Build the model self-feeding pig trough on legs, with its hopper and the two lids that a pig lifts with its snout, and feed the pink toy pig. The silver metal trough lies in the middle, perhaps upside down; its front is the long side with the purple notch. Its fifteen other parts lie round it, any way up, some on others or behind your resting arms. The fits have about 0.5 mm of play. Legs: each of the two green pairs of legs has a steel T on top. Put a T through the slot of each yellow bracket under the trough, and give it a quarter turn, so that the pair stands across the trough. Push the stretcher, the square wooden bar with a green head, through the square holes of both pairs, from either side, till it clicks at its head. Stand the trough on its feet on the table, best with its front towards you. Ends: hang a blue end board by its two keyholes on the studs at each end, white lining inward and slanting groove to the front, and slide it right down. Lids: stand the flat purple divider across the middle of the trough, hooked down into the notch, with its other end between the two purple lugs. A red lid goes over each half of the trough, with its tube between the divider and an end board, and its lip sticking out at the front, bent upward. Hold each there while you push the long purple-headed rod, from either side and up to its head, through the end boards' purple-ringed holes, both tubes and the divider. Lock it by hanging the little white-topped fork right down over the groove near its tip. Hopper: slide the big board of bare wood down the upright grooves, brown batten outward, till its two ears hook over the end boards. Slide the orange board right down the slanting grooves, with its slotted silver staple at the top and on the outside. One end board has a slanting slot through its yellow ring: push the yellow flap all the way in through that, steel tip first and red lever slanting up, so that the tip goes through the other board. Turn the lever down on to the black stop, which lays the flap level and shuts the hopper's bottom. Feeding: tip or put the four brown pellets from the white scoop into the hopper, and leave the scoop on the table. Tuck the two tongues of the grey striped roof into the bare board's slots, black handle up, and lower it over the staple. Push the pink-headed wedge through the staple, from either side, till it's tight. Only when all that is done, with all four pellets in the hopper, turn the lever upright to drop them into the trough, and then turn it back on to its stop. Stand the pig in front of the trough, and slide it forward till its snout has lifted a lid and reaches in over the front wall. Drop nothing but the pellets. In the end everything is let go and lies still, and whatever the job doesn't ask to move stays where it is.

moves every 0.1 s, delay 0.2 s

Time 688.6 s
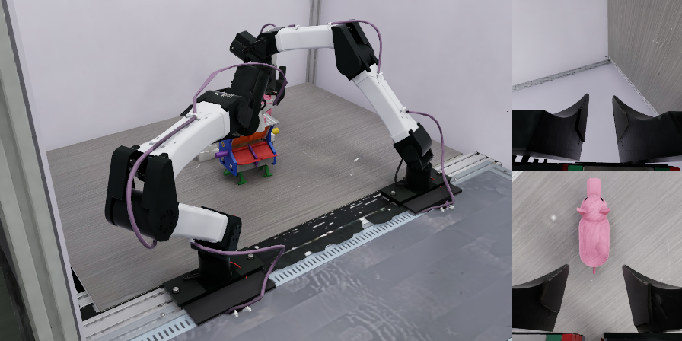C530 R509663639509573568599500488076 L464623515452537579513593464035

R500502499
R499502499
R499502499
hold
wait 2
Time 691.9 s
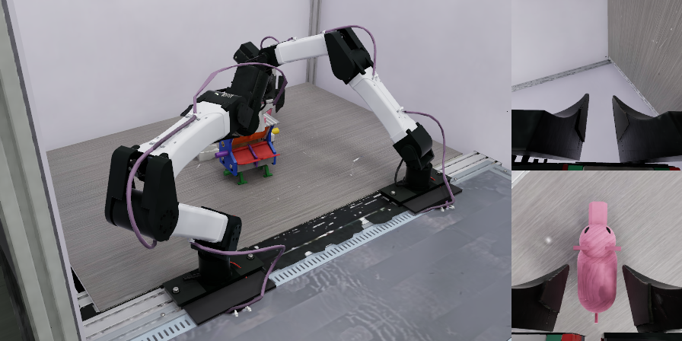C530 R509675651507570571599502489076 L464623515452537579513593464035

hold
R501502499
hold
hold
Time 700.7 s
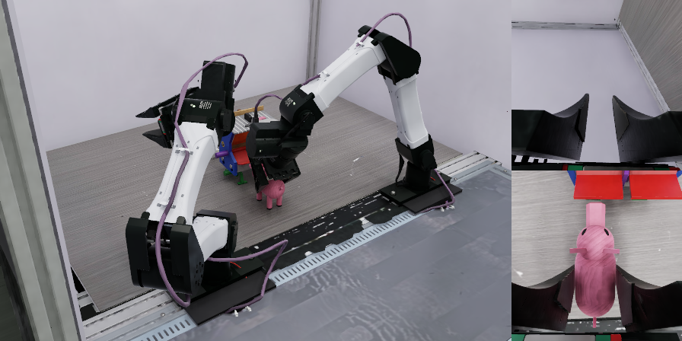C530 R508675531465573558587503549052 L445613493433527569526596488035

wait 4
R497499501
R495498504
R494498504
R493498505
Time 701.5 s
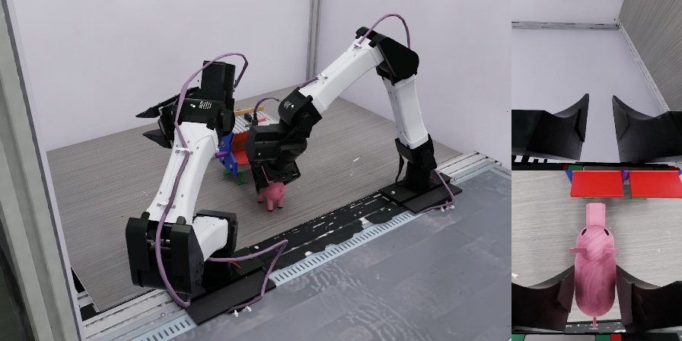C530 R508676532466573559587501549052 L445613493433527569526596488035

R493498504
R492498504
R492498505500499502490
R491498505501500503490
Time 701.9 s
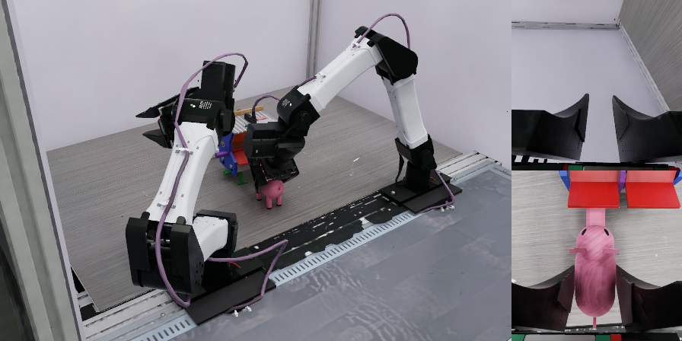C530 R507676534467573559588501548052 L445613493433527569526596488035

R493498503
R494499504502500502490
R494499506503500502490
R494499508503500502490
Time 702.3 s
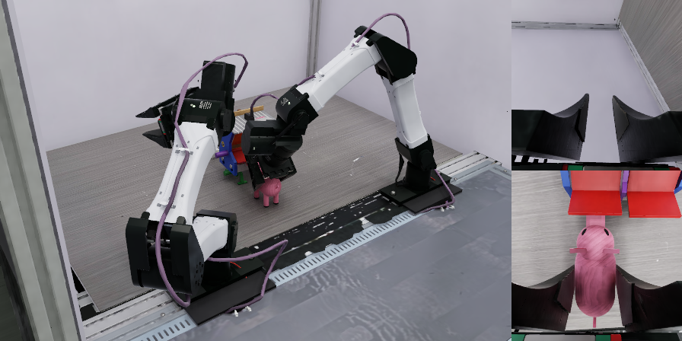C530 R506675535466573559587502549052 L445613493433527569526596488035

R493500508503500502490
R494501508
R494503507501499501490
R494503508
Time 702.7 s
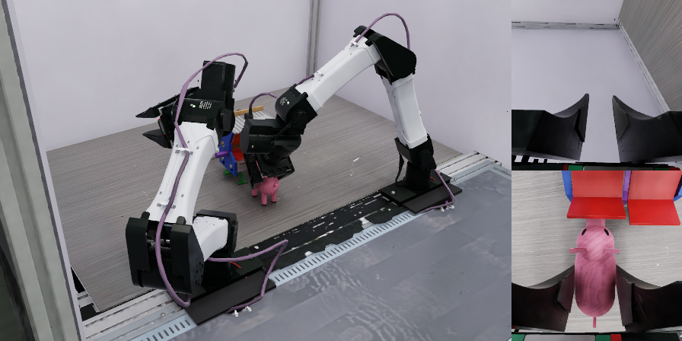C530 R504675537465571560587502549052 L445613493433527569526596488035

R494502509
R494501506
R495501505
R496501505
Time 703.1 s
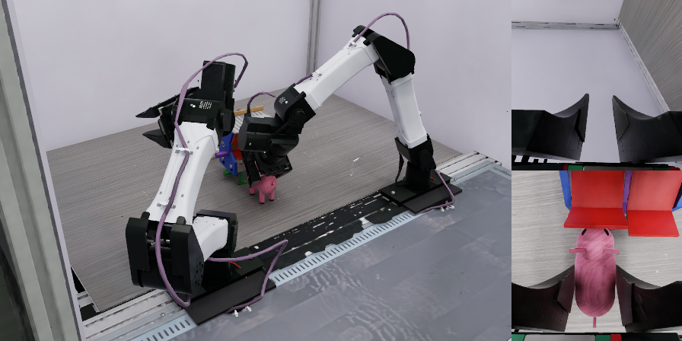C530 R503675540465571561587502549052 L445613493433527569526596488035

R496501507501500500490
R497501505
R497501502
R497500499
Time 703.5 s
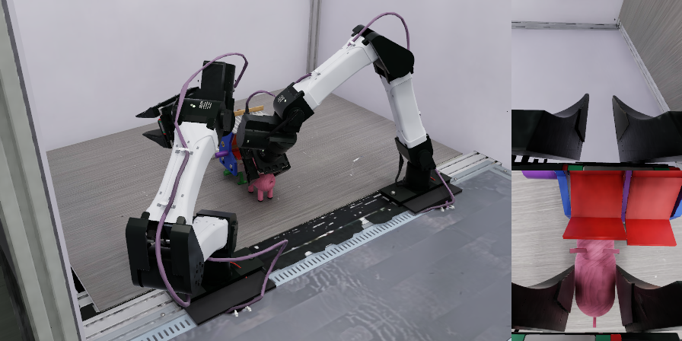C530 R503675542465571561587501549052 L445613493433527569526596488035

R497500499
R497499499
R497499499
R497499499
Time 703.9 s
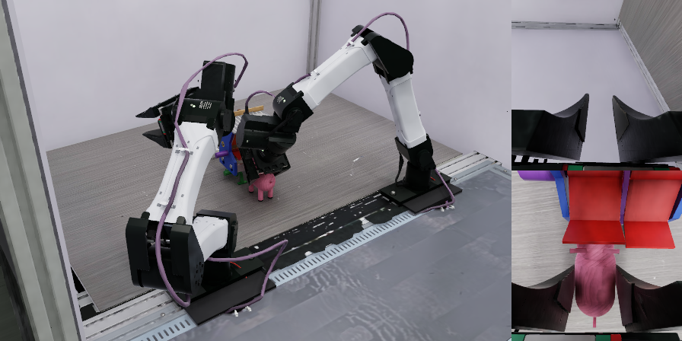C530 R503676542465571561587501549052 L445613493433527569526596488035

R497499499
R497499499
R498498499
R498498499
R498498499
R498498499
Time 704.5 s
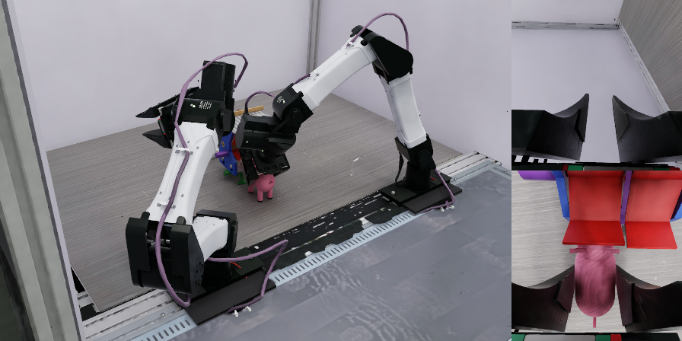C530 R502676542465570562587501549052 L445613493433527569526596488035

R499498499
R499498499
R499498500
hold
hold
R499499499
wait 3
R499500497500500501490
R499500494501500502490
R499500494
R499502496
R500505498499500500490
R500505498
R501505498
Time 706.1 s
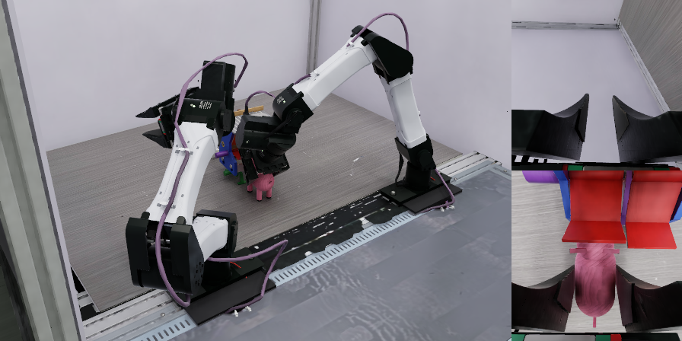C530 R502675542464569562587502549052 L445613493433527569526596488035

R501505498
R501505498
R501505498
R501504498
R501503499
R501502499
